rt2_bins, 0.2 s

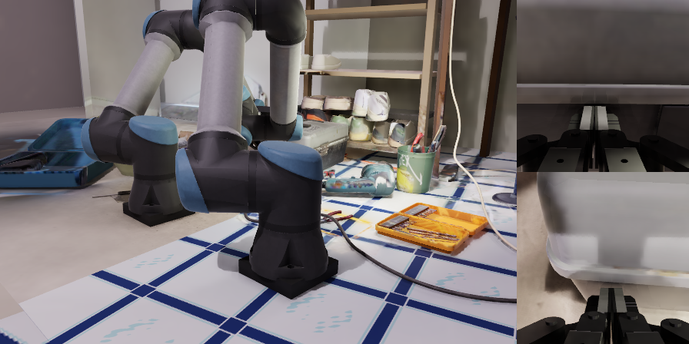R 481 300 80, 64 16 -75, 26 -97 1, 1. L 622 385 83, 19 -92 -35, -98 -20 0, 1. Camera -586 -743 414, 68 69 -26, 71 -70 0

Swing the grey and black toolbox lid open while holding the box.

0 128 128 128 128 128 128 255 128 128 131 128 128 128 254
